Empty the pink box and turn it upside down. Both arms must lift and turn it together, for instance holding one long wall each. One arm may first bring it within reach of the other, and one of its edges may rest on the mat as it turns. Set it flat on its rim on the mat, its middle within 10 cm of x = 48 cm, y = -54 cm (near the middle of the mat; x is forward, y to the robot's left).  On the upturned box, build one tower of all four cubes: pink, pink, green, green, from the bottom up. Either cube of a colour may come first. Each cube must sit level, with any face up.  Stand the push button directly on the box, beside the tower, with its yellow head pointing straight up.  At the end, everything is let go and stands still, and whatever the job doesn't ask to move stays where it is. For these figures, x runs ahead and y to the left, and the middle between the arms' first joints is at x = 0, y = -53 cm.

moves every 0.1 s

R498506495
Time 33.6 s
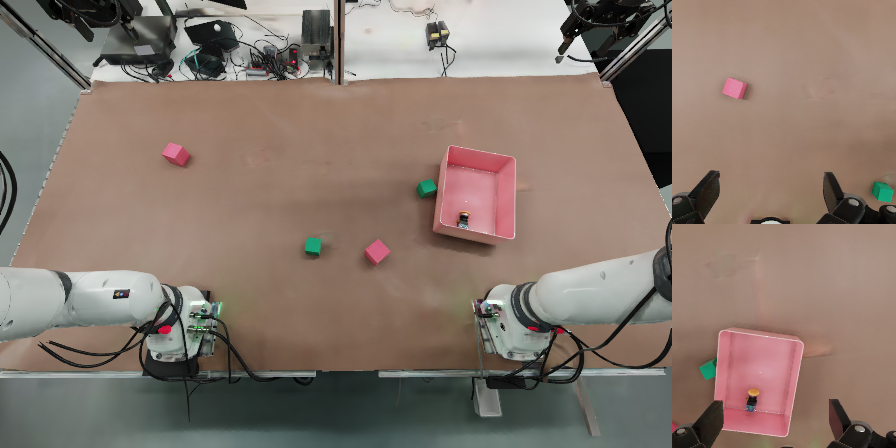C569 R642619397501600491600498496084e634565286 L382598383498600504600502502084e372561267

R495511490500501500500
R489526478499502500500
R483536467500504500500
R476548453500506500500
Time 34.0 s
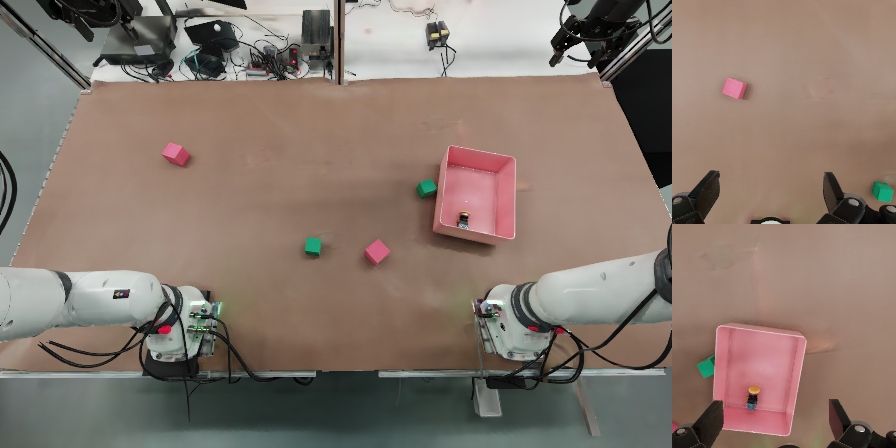C569 R640628394501599488600498494084e634565283 L382598383498600504600502502084e372561267

R472555441500507501500
R470559434501507501500
R470561431501507501500
R469561431502508502494
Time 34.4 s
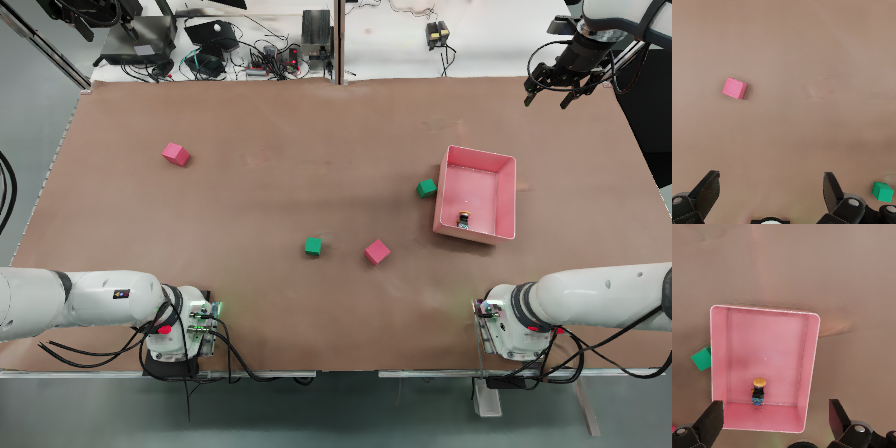C569 R632646379501599485599498489084e633562271 L382598383498600504600502502084e372561267

R469561432502508502494
R469561433502508502483
R469561435501508502489
R469560436501508502485
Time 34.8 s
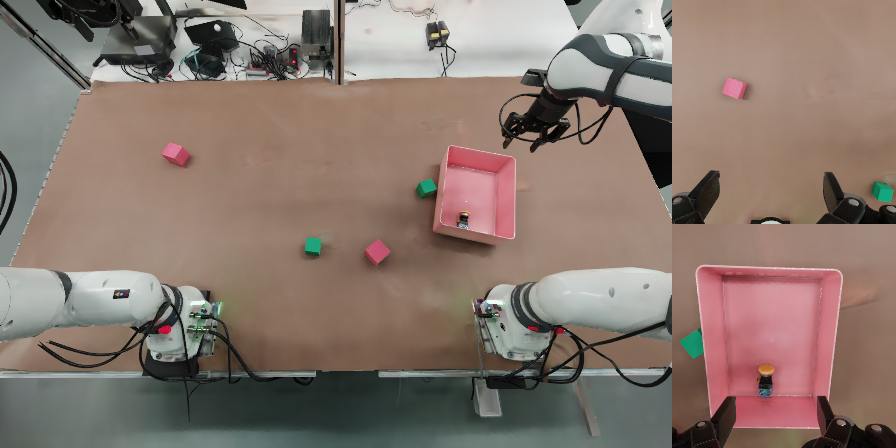C569 R625664363500599484599498484067e633561260 L382598383498600504600502502084e372561267

R469559438502508502495
R470559439502509502495
R470558439502509502500
R474555445502508502500
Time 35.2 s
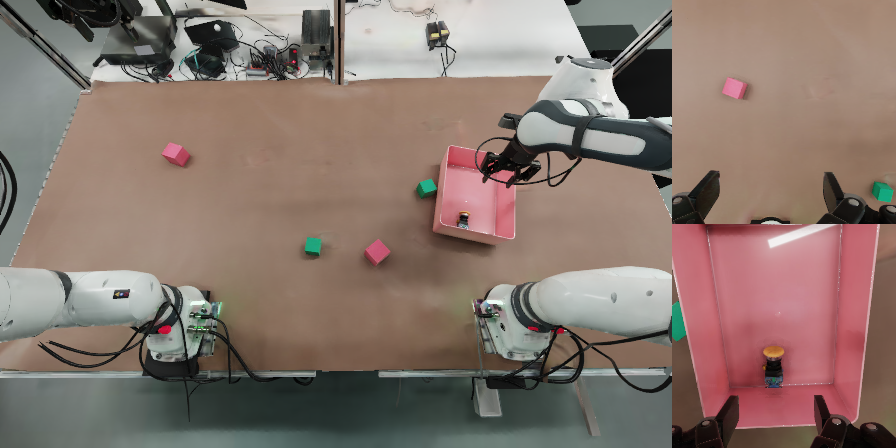C569 R616686344497598482597498477063e632561254 L382598383498600504600502502084e372561267

R477552452502507502500
R483542465503506502500
R487534476503505502500
R491519488503504501500
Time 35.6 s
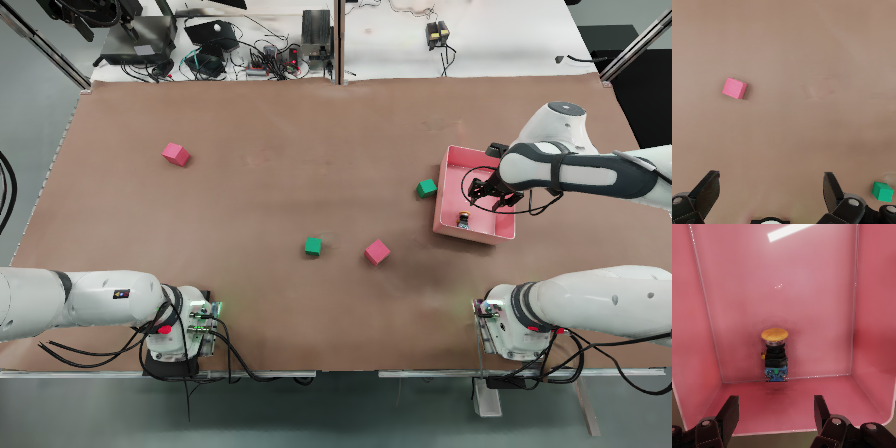C569 R612700333496598482596499473063e632561253 L382598383498600504600502502084e372561267

R493508495502503501500
R493502500502503501500
R492500501501502501500
R492500501501502501500
R492500501
R493500501
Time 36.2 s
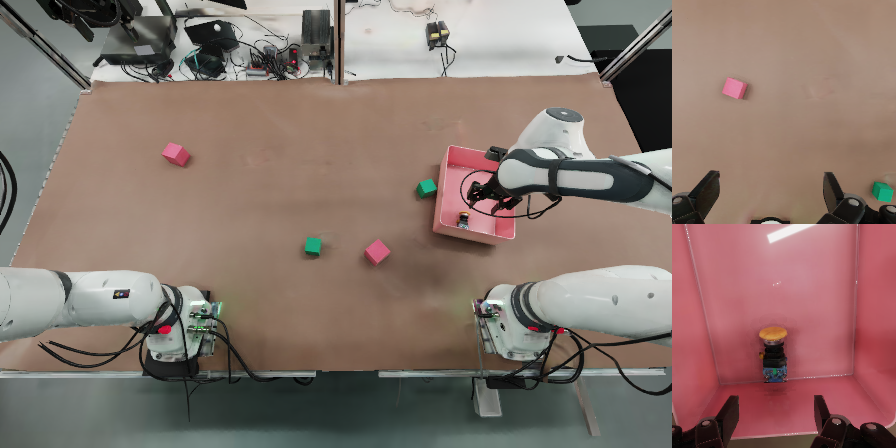C569 R612701332496598483596499473063e632561252 L382598383498600504600502502084e372561267

R493500501
R494500501
R494500501
R494500501
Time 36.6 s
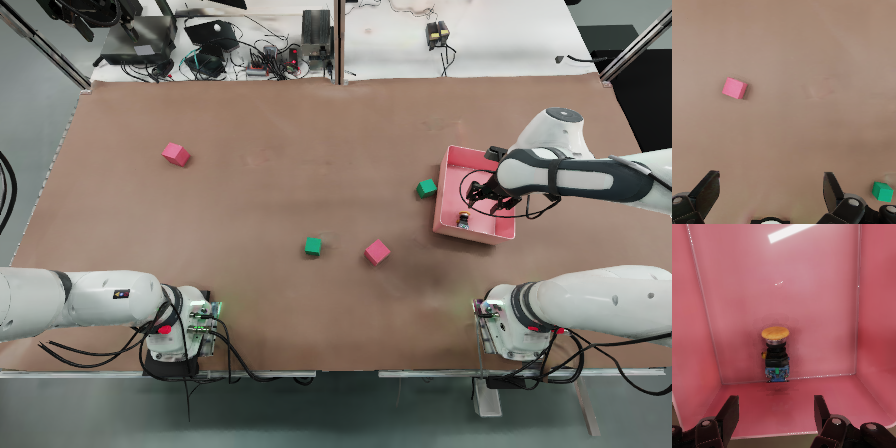C569 R611701332495598483596500472063e632561252 L382598383498600504600502502084e372561267

R495500501
R496500500
R497500501
R498500500
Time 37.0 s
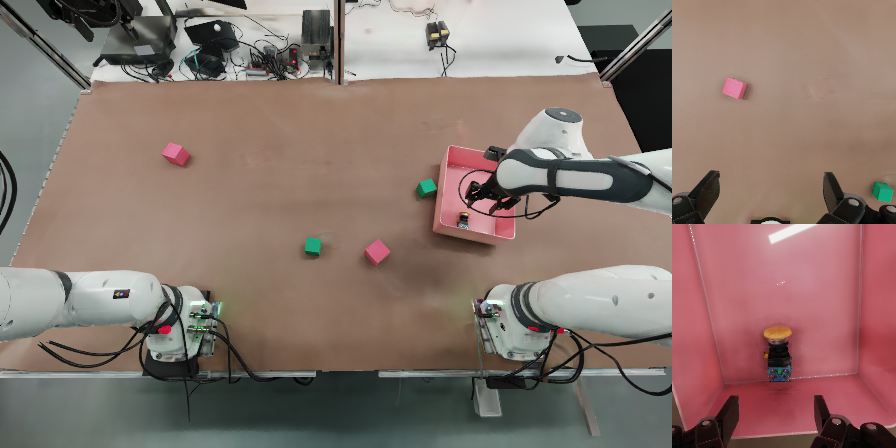C569 R611701332495598483596500472063e632561253 L382598383498600504600502502084e372561267

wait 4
R498507499
R498513498
R498528495
R498540493
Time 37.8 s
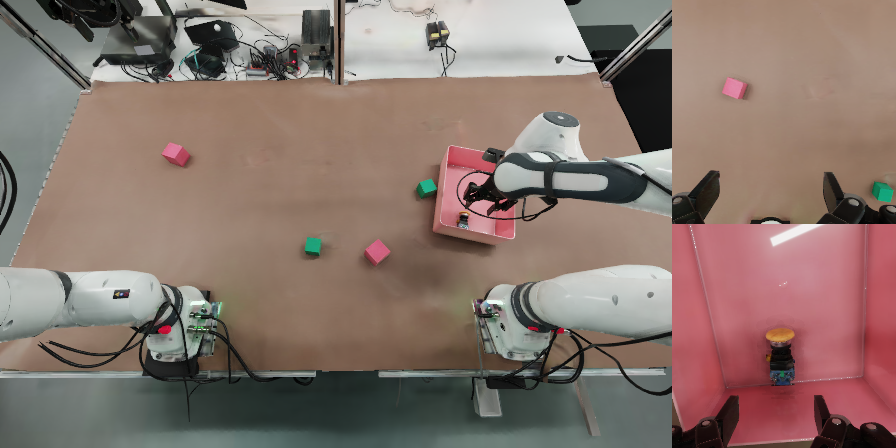C569 R610704332495599485596501471063e632561255 L382598383498600504600502502084e372561267

R498550491
R497555491498498500500
R497555491
R497554492498497500500
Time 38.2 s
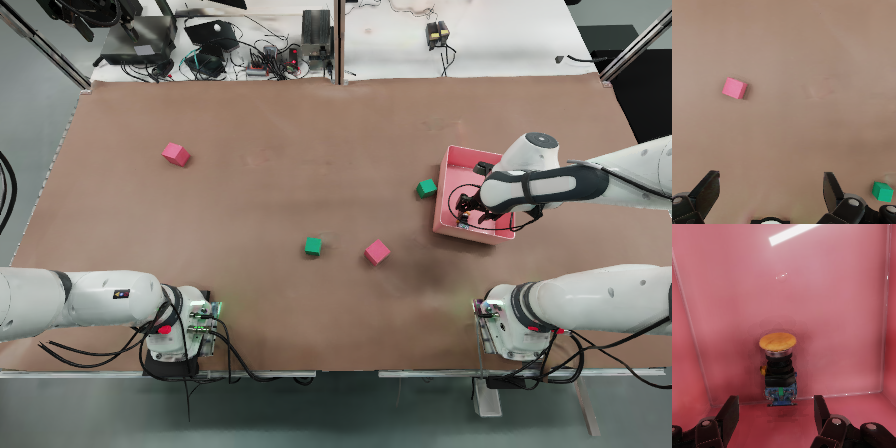C569 R609719330495599485596500470063e629562269 L382598383498600504600502502084e372561267

R498546493498497501500
R498538494499497501500
R499528496499497501500
R499520498
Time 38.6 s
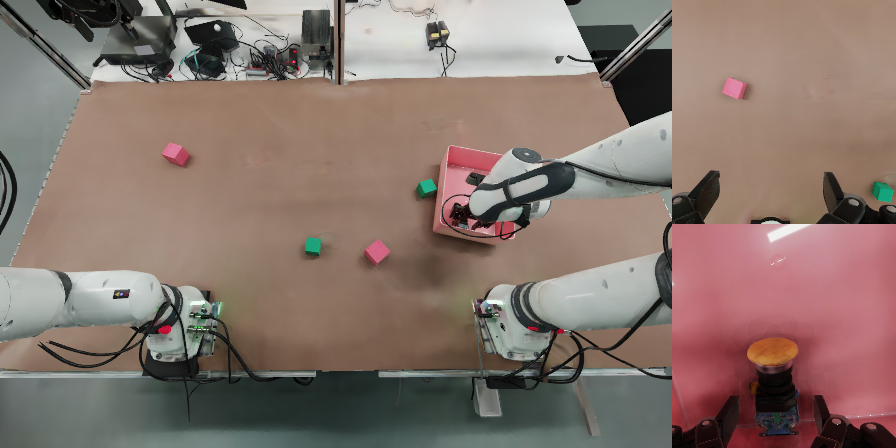C569 R609730327495599484596500471063e626565283 L382598383498600504600502502084e372561267

R498511500
R498505502
R498502503500497501460
R498501503500497501460
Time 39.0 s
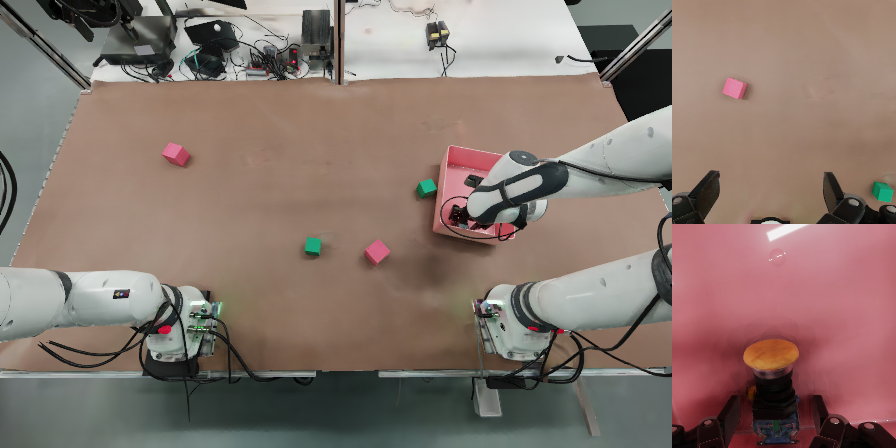C569 R609732327495599484596500471052e625566286 L382598383498600504600502502084e372561267

R498502502500497501460
R499502502500498501460
R499502501500498501462
R499502501500498501462
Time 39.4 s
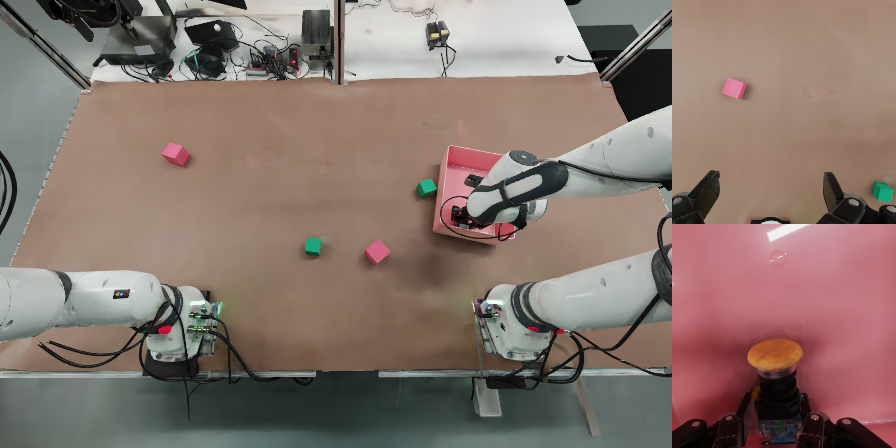C569 R609732327495599484596500470038e625566285 L382598383498600504600502502084e372561267

R499497502500497501462
R500492502500497501490
R504477504500496501490
R507463506500495501490
R519445509500491501490
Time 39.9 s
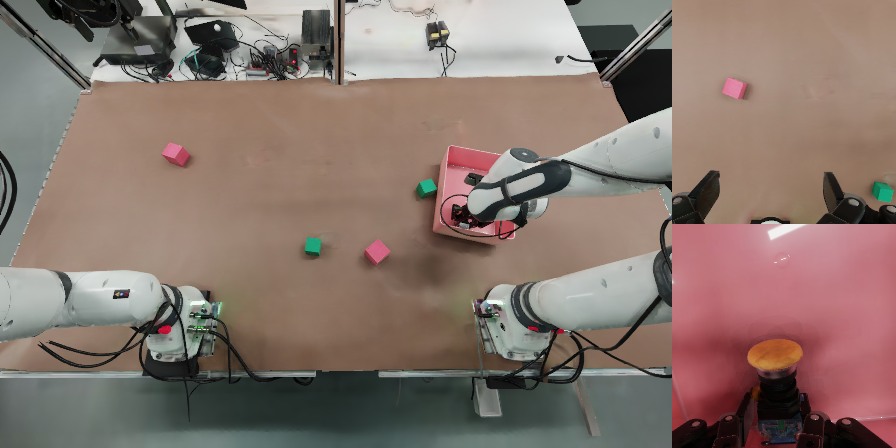C569 R608729328495598483596500471038e626565282 L382598383498600504600502502084e372561267

R532431513501487500490
R549424516501482500490
R560423517502479500490
R570432518502476499490
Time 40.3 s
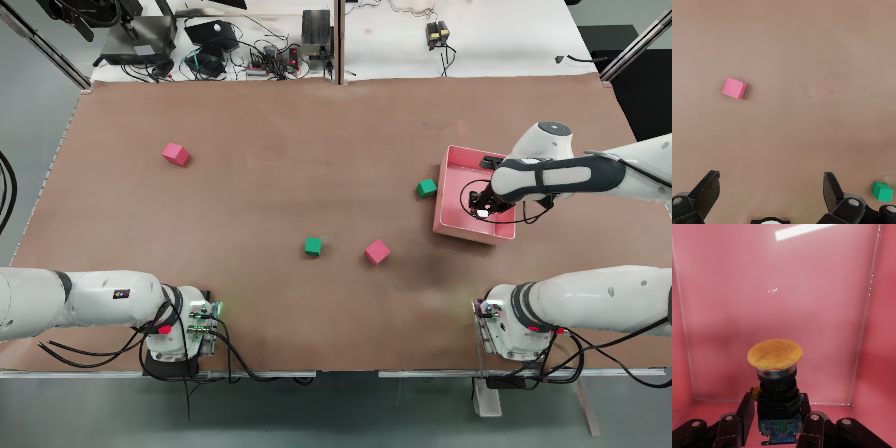C569 R619711334496598483599501487038e632561264 L382598383498600504600502502084e372561267

R575443518501475499490
R581461520500475499490
R585474521499475498490
R589486523499475498490
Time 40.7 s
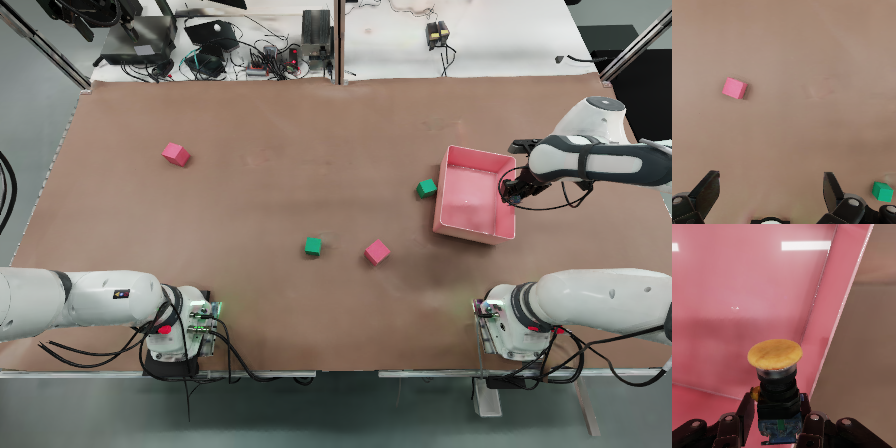C569 R640699341500599486599502510038e635561256 L382598383498600504600502502084e372561267

R592492524498475498490
R590500525497475498490
R589507526496475497490
R576523523496475497468
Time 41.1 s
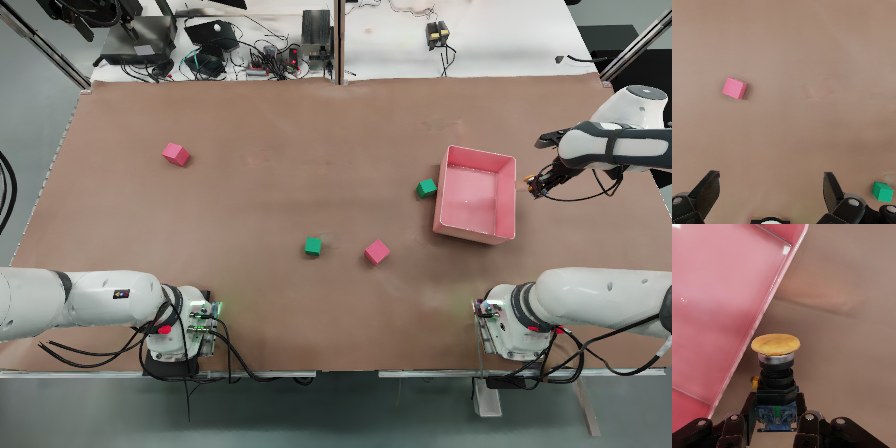C569 R663698348503599487595502532032e638561263 L382598383498600504600502502084e372561267

R564537520497474497468
R545554513497476497468
R531566507496477497490
R521565502496482497490
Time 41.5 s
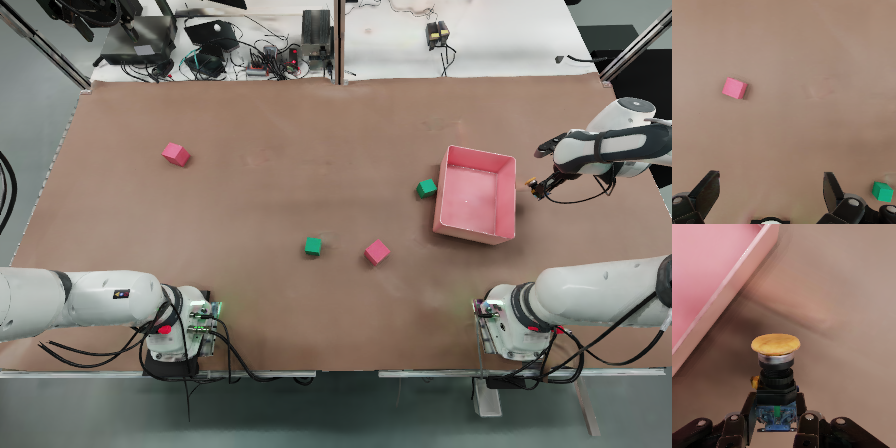C569 R673713352506599488586501551032e640564280 L382598383498600504600502502084e372561267

R517561500497485497490
R515546500497490498490
R514533501498493498490
R513516502498494498490
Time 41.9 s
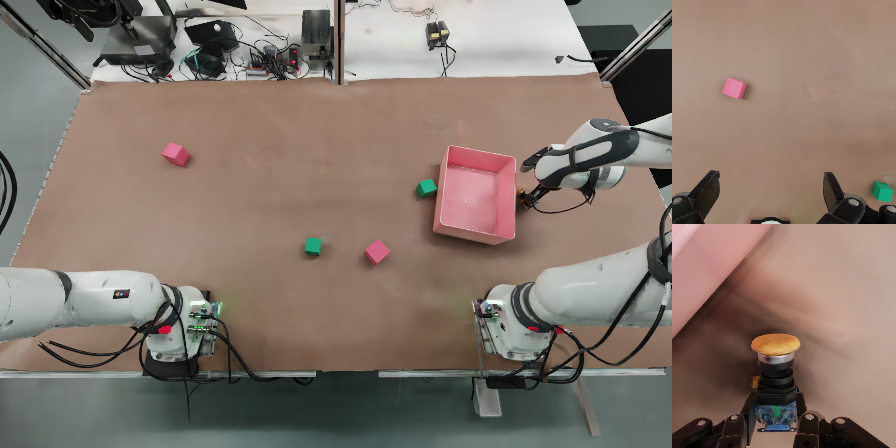C569 R674728351508599487582501557032e642569295 L382598383498600504600502502084e372561267

R512506503499495499490
R511499502499495499490
R510499501499496499490
R509499500499496499490
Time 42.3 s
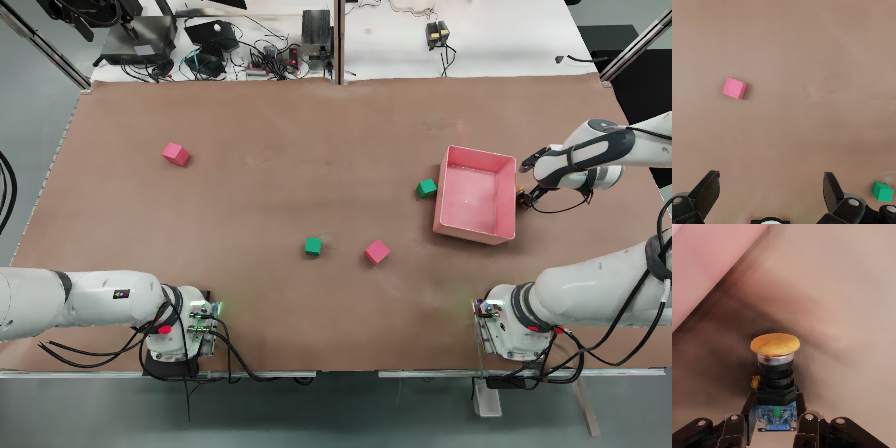C569 R675729352508599487582501558031e642570296 L382598383498600504600502502084e372561267

R509499499499496499490
R510499499499496499490
R510499499499496499490
R510499499499496499490
R510499499499496499490
R510499499499496499490
R509499499499497499490
R507500499
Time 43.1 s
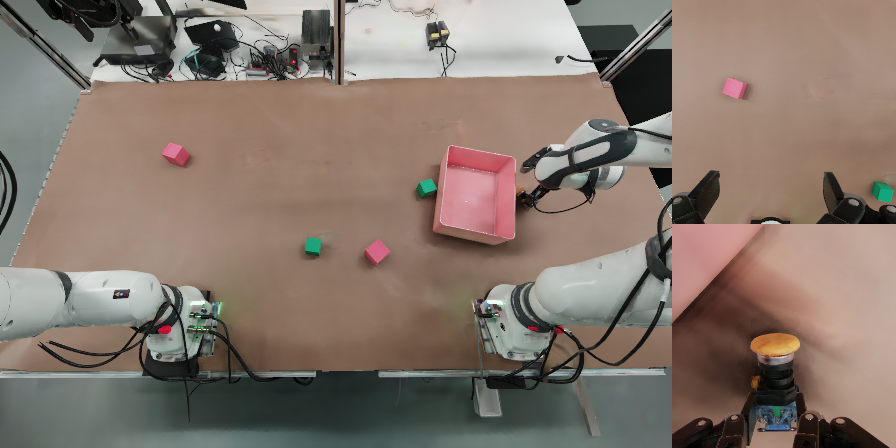C569 R676728352509599487580500560031e642570296 L382598383498600504600502502084e372561267

R504500499
R502501500
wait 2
R501504499
R501507499
R501509499
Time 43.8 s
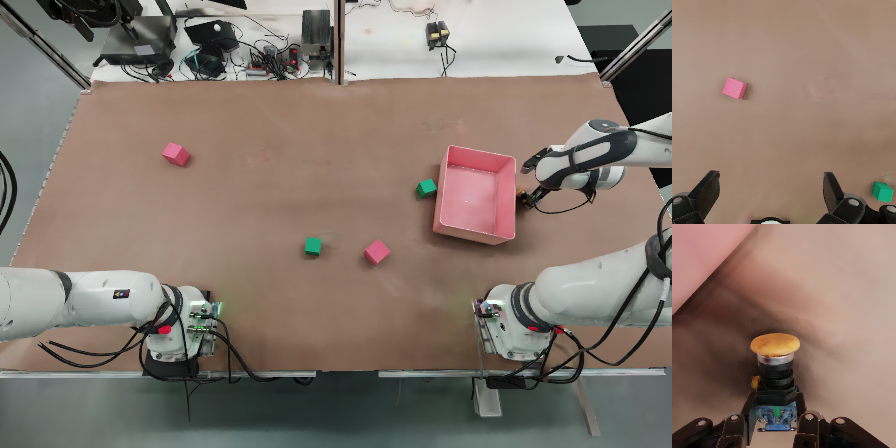C569 R677729352510599486580501560031e643570297 L382598383498600504600502502084e372561267

R501511500
R501514500
R501517500
R501516500
R500515500
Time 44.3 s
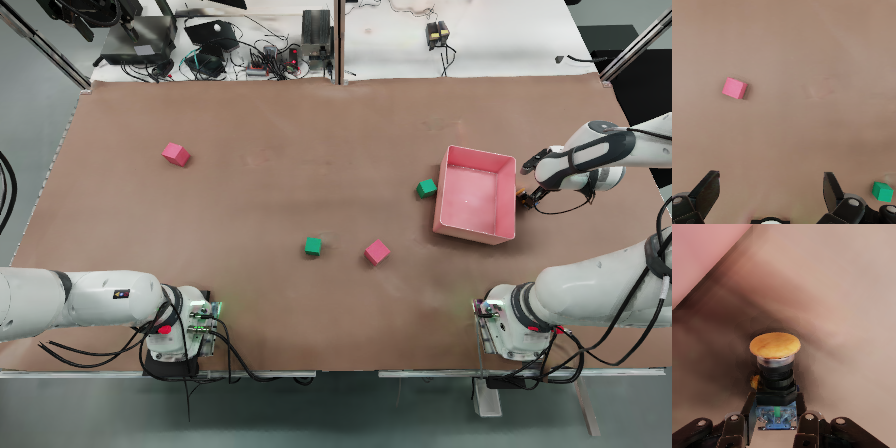C569 R677730352510599487580500560031e643571298 L382598383498600504600502502084e372561267

R500513501500500500531
R500513501500500500531
R500513501500500500531
R500512500499500500523
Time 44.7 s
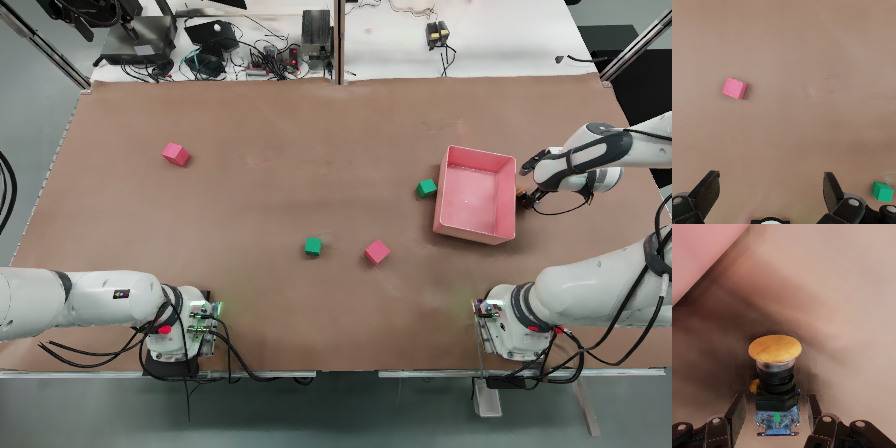C569 R677731352510599487579500561052e643571299 L382598383498600504600502502084e372561267

R500503500499501500510
R500494501
R499478501
R498465499
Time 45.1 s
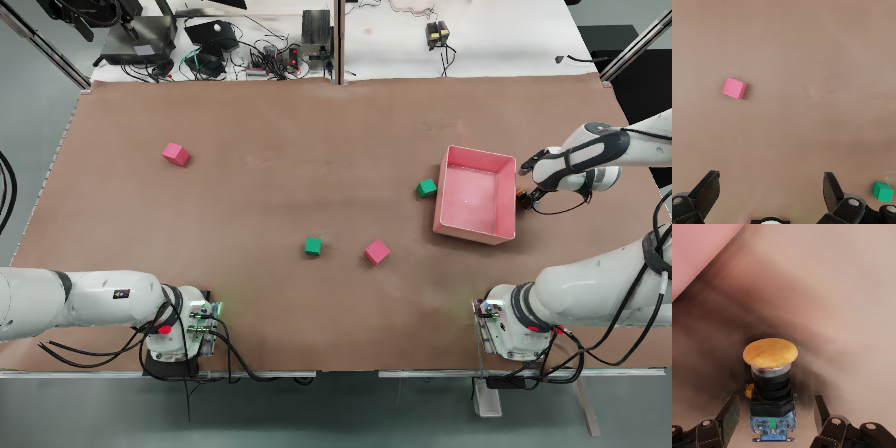C569 R678731353510599486579500561062e643571299 L382598383498600504600502502084e372561267

R491447498500504500500
R483431497502507500500
R470420497503513500500
R457416497504517501500
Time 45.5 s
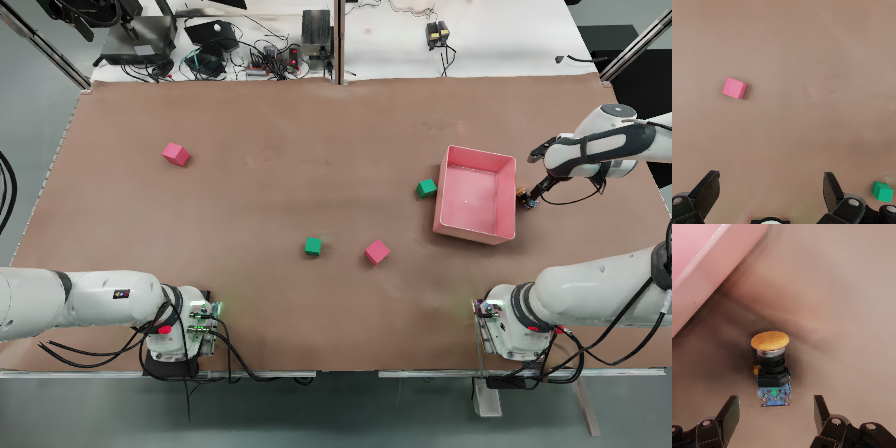C569 R676716355510599486583499555062e641566287 L382598383498600504600502502084e372561267

R441426495505521501500
R429438494506523501500
R415460494506524502500
R407477494506524503500
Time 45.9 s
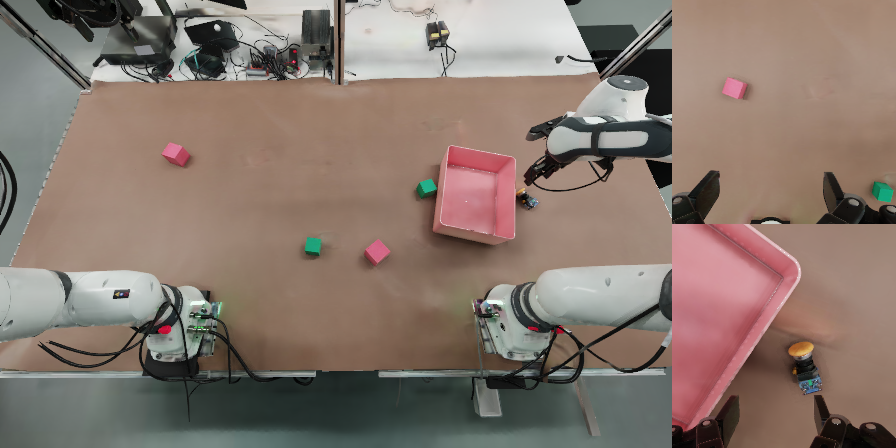C569 R658698358509599491593495537062e637562270 L382598383498600504600502502084e372561267

R403489495505525503491
R403496496504525502491
R404497498504525501485
R405497499504525501493
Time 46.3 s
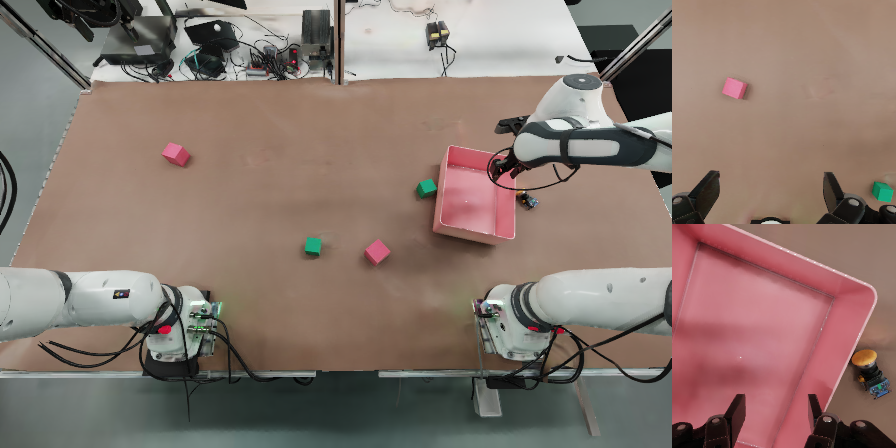C569 R630697359508599494599493514049e632561267 L382598383498600504600502502084e372561267

R406498502505525501494
R406500506505526501500
R413506508504524501500
R419514508503522501500
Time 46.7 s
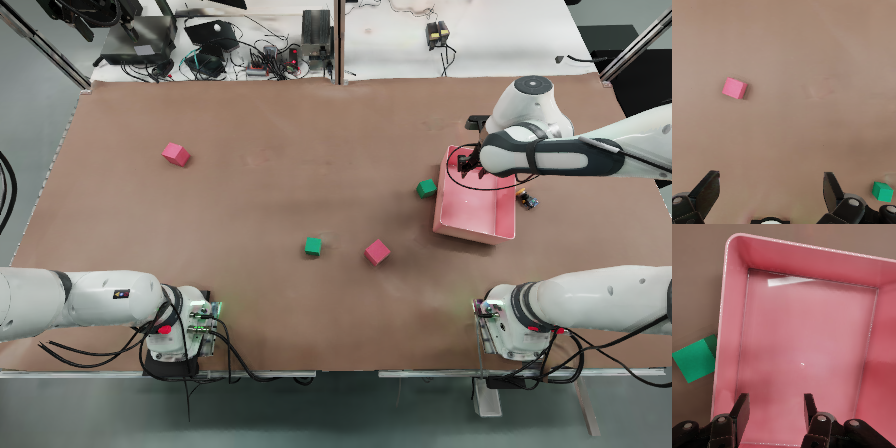C569 R604696360509600499599491491046e628562269 L382598383498600504600502502084e372561267

R438520507501518502500
R455524506500514502500
R475519505499509501500
R487512504499506501500
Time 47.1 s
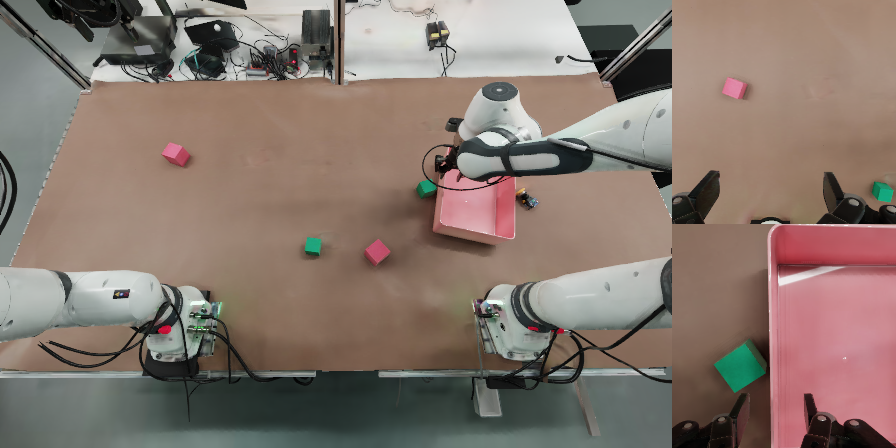C569 R591701361508600499598492480046e625563276 L382598383498600504600502502084e372561267

R494505503499504500500
R496501502
R497499501
R497500500
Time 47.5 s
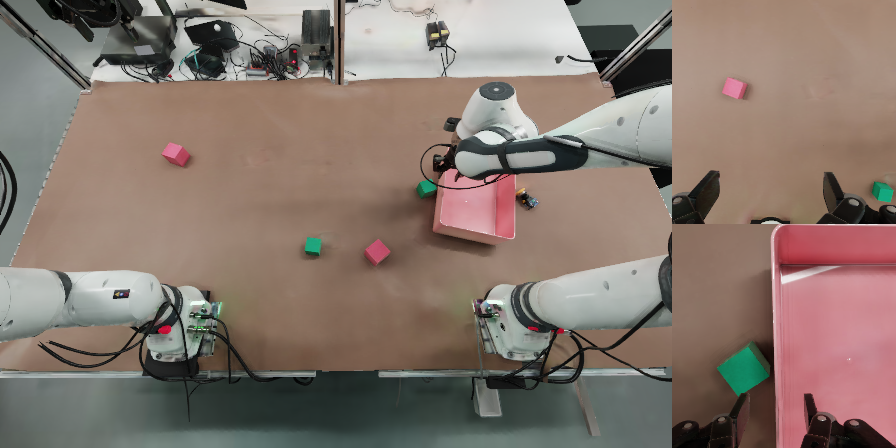C569 R590702362507600499597493479046e625564278 L382598383498600504600502502084e372561267

R498500499
R498500499
R498500499
R498500499
R498500499
R498500499
R498500498
R498501498
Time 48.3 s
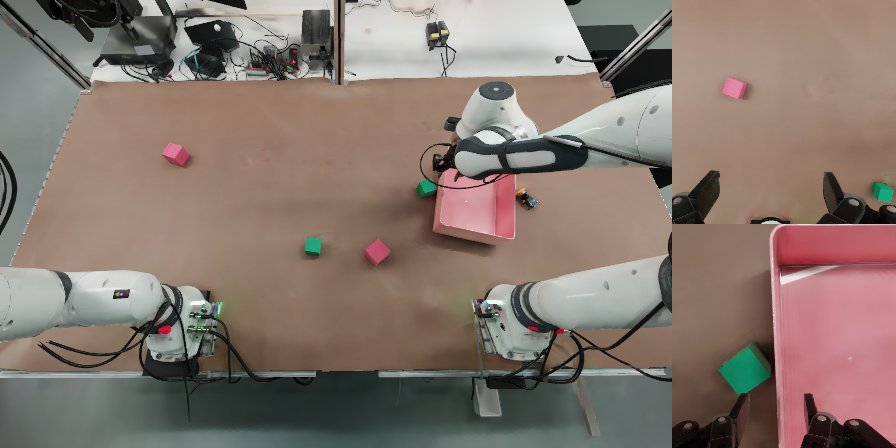C569 R590702362507600499597493477046e625564278 L382598383498600504600502502084e372561267

R499501498
hold
hold
hold
R501504499
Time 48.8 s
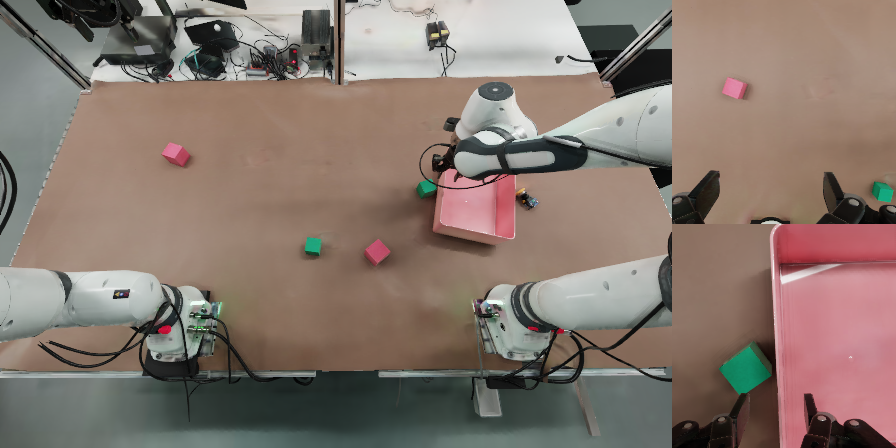C569 R590702362507600499597493477046e625564279 L382598383498600504600502502084e372561267

R501507499
R502515499
R502523500
R502529501
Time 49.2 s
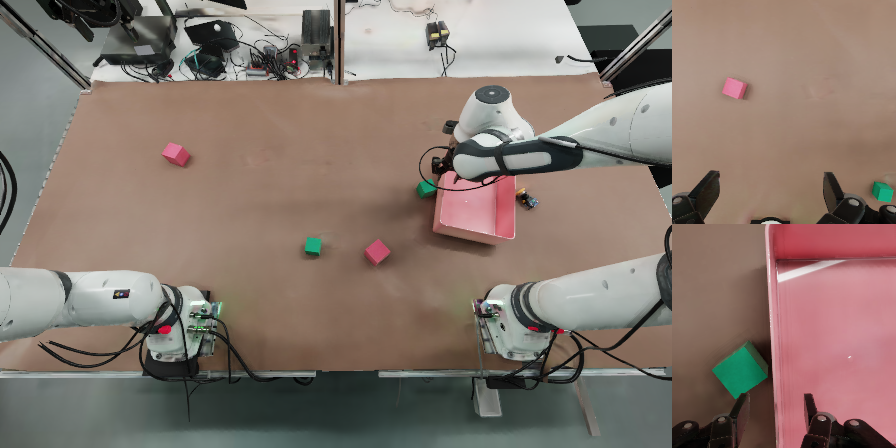C569 R590706361509600497597491477046e624564281 L382598383498600504600502502084e372561267

R502533501
R502532500
R502530499
R501523499
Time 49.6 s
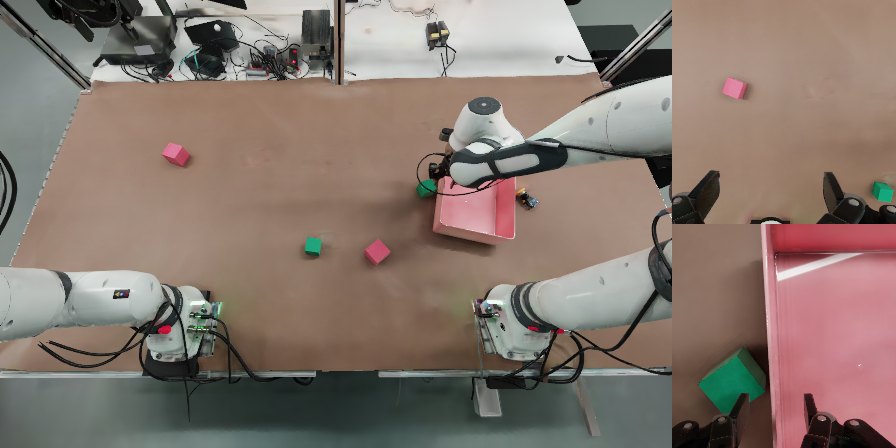C569 R591715362509600497597491477046e623567288 L382598383498600504600502502084e372561267

R501518499
R500510499502499501460
R500505500502499501460
R499501500502499501460
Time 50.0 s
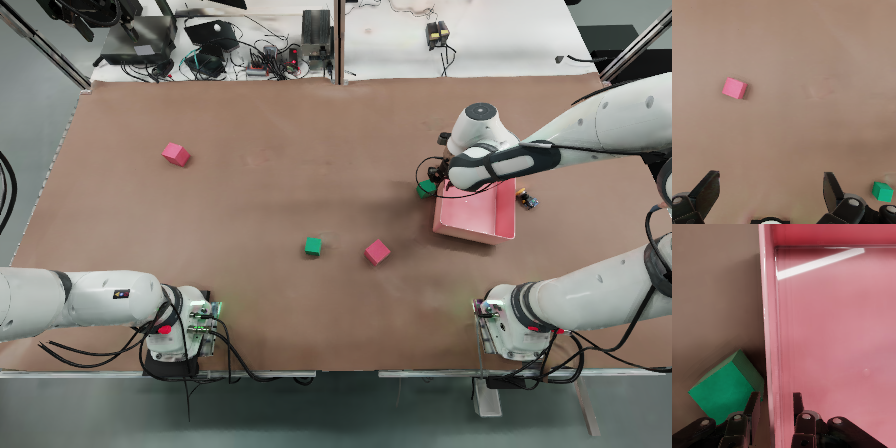C569 R591718362509600496597491477028e623568292 L382598383498600504600502502084e372561267

R499500500502500501471
R499500500502500501487
R500500499502500501495
hold
R500501499
R500497499
R500494499
R500484499502498501496
R500474499502497501496
R500459499502490501496
